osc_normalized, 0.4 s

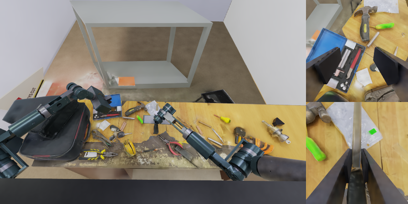R 549 -44 55, 45 -1 -89, -4 -100 0, 15. L 606 238 129, 25 -39 -89, -84 -55 0, 55. Base. Camera 111 -3 889, 57 -2 -82, 1 -100 3

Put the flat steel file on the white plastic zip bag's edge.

[-0.017, 0.228, 0.025, -0.006, -0.022, -0.055, 1.00, 0.000, 0.000, 0.000, 0.000, 0.000, 0.000, -0.34, 0.000, 0.000, 0.000]
